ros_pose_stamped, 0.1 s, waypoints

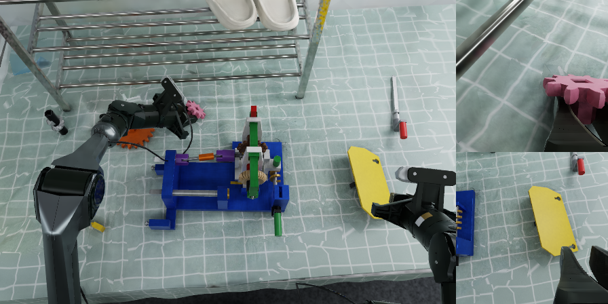R 203 -333 208, 60 -12 -79, -17 -98 2, 22. L 523 79 18, 38 -66 -65, -86 -50 0, 26. Camera -8 -1 899, 43 -1 -90, -5 -100 -1
right_pose: {position: {x: 0.2034, y: -0.3326, z: 0.2077}, orientation: {x: 0.944, y: -0.079, z: 0.318, w: 0.037}}
right_gripper: {position: 0.0219}
left_pose: {position: {x: 0.5232, y: 0.0791, z: 0.0180}, orientation: {x: 0.788, y: -0.453, z: 0.362, w: 0.209}}
left_gripper: {position: 0.0257}

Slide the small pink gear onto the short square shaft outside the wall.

right_pose: {position: {x: 0.2035, y: -0.3327, z: 0.2075}, orientation: {x: 0.944, y: -0.074, z: 0.319, w: 0.039}}
right_gripper: {position: 0.0226}
left_pose: {position: {x: 0.5142, y: 0.0890, z: 0.0971}, orientation: {x: 0.786, y: -0.452, z: 0.364, w: 0.214}}
left_gripper: {position: 0.0000}
